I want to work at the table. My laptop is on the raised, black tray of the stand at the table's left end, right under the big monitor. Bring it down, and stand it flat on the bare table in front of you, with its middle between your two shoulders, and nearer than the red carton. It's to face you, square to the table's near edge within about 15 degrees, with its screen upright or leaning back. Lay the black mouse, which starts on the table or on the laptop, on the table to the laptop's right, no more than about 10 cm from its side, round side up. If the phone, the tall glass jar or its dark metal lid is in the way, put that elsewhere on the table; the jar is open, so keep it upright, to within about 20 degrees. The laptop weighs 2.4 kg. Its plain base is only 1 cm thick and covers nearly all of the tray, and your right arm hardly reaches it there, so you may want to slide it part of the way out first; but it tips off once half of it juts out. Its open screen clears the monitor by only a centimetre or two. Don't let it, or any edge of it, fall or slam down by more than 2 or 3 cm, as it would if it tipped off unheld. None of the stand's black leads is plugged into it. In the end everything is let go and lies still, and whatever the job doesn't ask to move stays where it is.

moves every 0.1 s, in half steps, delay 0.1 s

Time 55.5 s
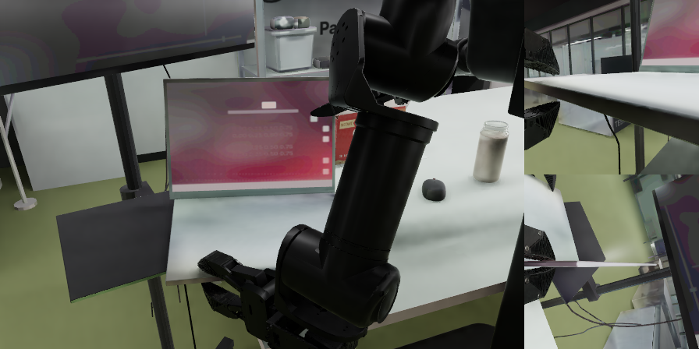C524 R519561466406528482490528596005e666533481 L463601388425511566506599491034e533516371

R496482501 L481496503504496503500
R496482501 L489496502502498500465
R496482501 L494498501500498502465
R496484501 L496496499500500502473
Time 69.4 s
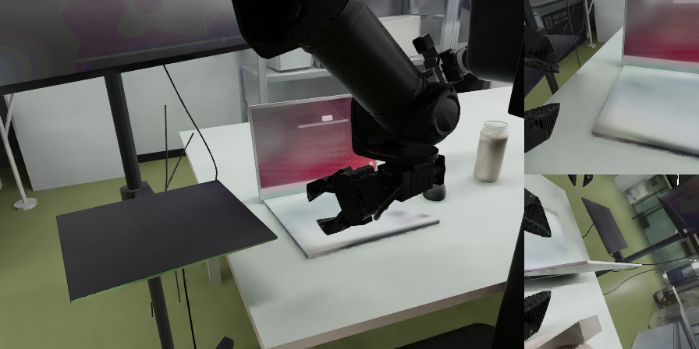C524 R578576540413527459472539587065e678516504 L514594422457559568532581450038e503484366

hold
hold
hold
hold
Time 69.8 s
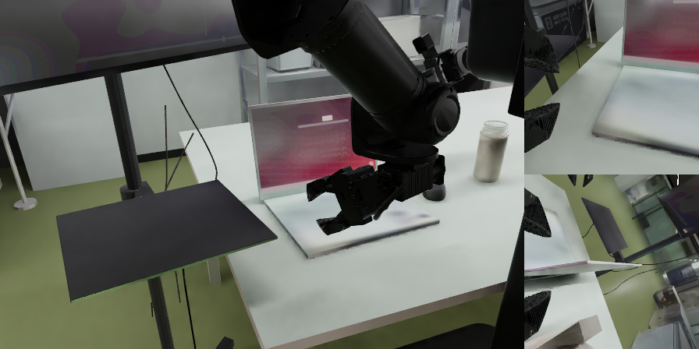C524 R578576540413527459472539587065e678516504 L514594422457559568532581450038e503484366

hold
hold
hold
hold
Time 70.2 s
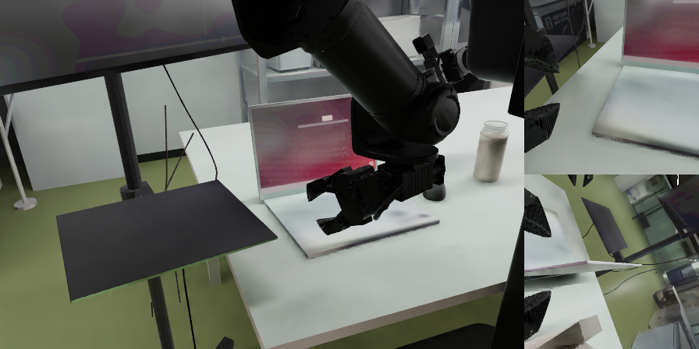C524 R578576540413527459472539587065e678516504 L514594422457559568532581450038e503484366

done
